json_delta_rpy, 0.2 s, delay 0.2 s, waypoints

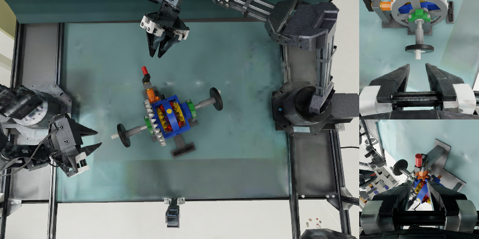R 154 45 177, -63 42 -65, 25 -68 -69, 30. L -114 215 198, 24 -53 -82, -92 -38 -2, 27. Camera -161 -10 797, 16 -2 -99, -2 -100 2

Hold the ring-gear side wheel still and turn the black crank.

{"right": {"position": {"x": 7.0, "y": -12.4, "z": 20.5}, "rotation": {"roll": 0.1, "pitch": -0.3, "yaw": -0.6}, "grip": 0.50}, "left": {"position": {"x": -2.5, "y": -0.3, "z": 2.7}, "rotation": {"roll": -0.4, "pitch": 0.4, "yaw": -0.8}, "grip": 0.47}}
